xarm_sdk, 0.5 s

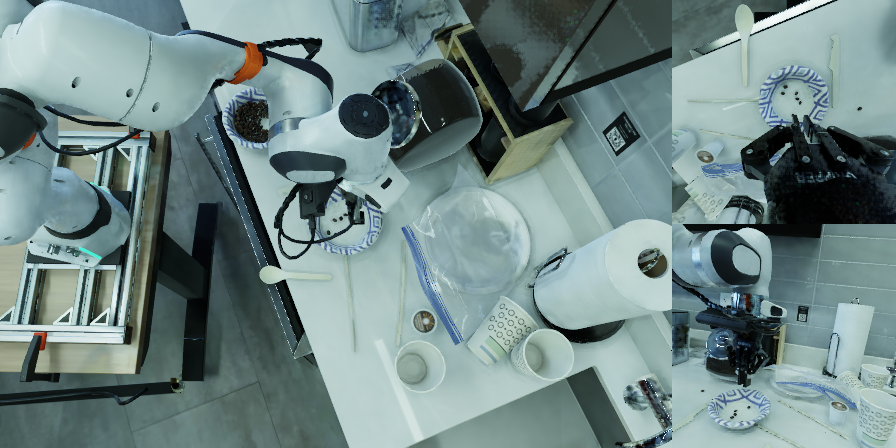R 554 12 91, -2 -3 -100, -8 100 -3, 15. Camera 533 -333 1071, -1 30 -95, 100 2 0
arm.set_servo_cartesian([554.4, 11.6, 91.4, -178.5, -1.4, -175.7])
arm.set_gripper_position(146)

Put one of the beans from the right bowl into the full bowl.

arm.set_servo_cartesian([595.8, 10.3, 61.1, -179.9, -0.5, -174.9])
arm.set_gripper_position(150)
